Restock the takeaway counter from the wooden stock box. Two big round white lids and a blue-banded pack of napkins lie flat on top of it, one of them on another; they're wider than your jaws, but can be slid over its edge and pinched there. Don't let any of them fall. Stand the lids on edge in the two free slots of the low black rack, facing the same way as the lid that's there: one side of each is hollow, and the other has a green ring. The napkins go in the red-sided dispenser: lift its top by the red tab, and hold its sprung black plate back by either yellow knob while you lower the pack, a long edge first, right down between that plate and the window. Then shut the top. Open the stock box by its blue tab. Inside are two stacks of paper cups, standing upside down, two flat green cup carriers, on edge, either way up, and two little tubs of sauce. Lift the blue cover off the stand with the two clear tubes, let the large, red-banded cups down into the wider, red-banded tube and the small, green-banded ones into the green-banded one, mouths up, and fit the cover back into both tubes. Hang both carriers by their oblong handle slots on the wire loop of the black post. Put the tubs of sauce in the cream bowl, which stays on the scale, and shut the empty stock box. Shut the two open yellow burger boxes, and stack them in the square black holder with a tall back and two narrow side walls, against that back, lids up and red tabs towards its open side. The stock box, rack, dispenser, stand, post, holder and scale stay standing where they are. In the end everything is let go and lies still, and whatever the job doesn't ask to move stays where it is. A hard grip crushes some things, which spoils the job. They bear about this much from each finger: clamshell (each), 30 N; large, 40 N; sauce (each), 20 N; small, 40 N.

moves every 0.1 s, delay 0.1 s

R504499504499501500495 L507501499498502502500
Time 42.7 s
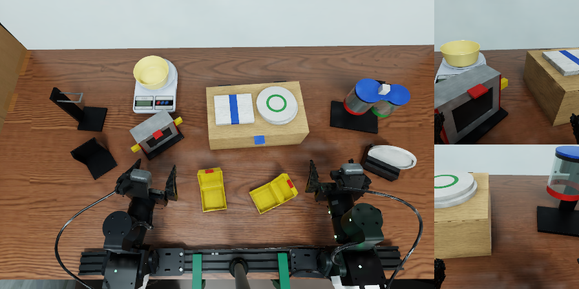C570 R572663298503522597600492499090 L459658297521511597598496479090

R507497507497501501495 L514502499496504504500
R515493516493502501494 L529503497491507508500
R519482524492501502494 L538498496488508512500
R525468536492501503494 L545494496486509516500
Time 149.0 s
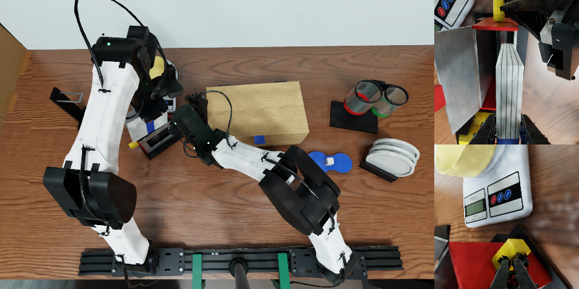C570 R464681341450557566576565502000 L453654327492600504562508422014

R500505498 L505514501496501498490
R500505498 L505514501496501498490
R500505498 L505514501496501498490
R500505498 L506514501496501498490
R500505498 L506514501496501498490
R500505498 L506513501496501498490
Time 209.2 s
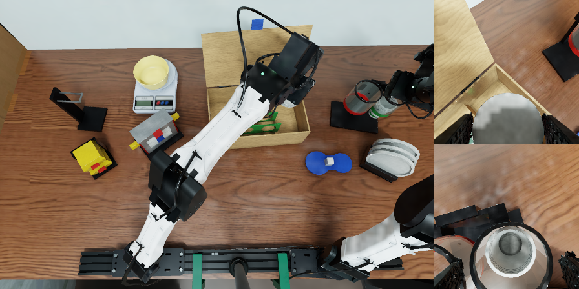C570 R624656344522585548591501458064 L551646348548571552574499433048

L501498499
L500498499
L500498500
L500498500
L500498500
L500498500
hold
R500494500 L496498500500498496500
R500487500 L492498500499496494500
R492475499500498504500 L482498495496493487500
R485461502502497506500 L475485492495490479500
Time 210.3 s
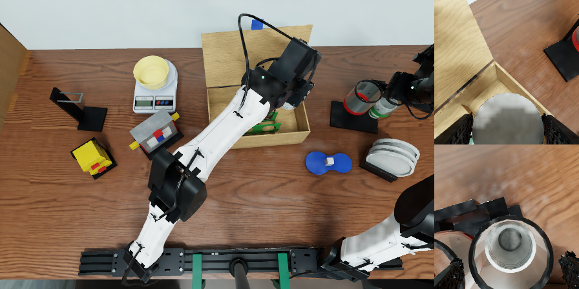C570 R623656343521587546591501458064 L552651348548571551575497434048

R462464505505493515525 L467474489494487470500
R440474505506490524525 L461471489492485465500
R420483503505488532512 L457478486489483461500
R412479502507487536500 L457487482485483459500
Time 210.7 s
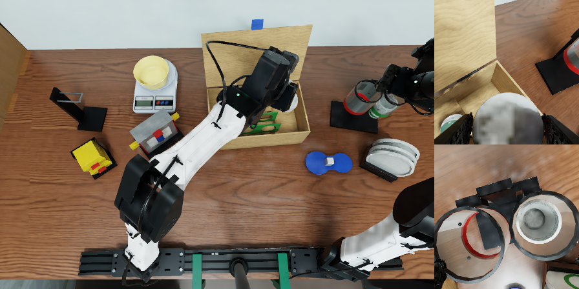C570 R612651342504589544592515463088 L544649346560556557578473444048

R408476499508487538500 L456494479482482456500
R406478494507487540500 L454495479481482453500
R404482492505486541500 L451495479480481450500
R405483492504486541500 L449496479479481449500
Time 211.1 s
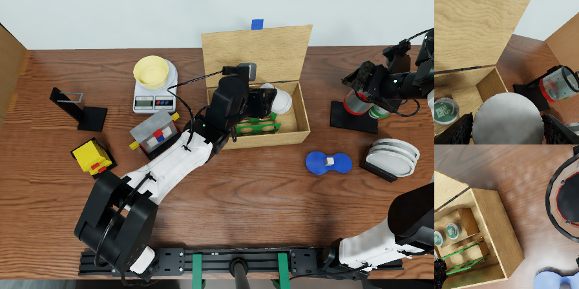C570 R585648342467582547584548475088 L530647342569531565566435462048

R405482491503486542500 L447498479478481447500
R406480488502486542500 L446499480478480446500
R411478486501486542500 L445501483477479446500
R415478483499486541500 L443501486478478446500
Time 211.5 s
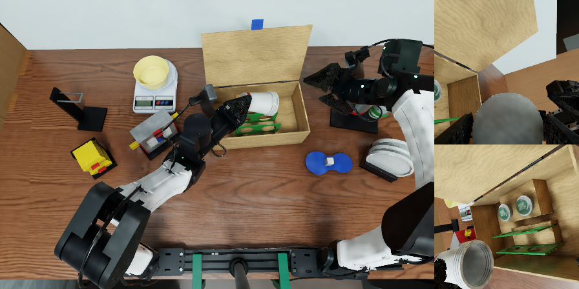C570 R557647342434560545563577490088 L516647335565505575526405484048

R427480482496487537500 L451500490481481454500
R436483479492488533500 L460499493485484463500
R454486481490491525500 L472496497490489476500
R468488482489493519500 L481494499495492485500
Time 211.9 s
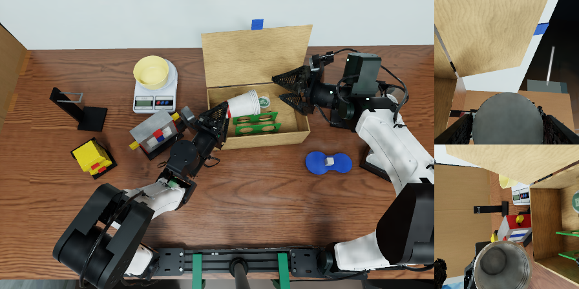C570 R534644341413531539535594502088 L504649331552495586486401502048

R483489487491495512500 L487492499499495492500
R491490490494497507500 L489492499501496495500
R495491492497497504500 L491493498501497497500
R496492493499497502500 L491493498501498497500
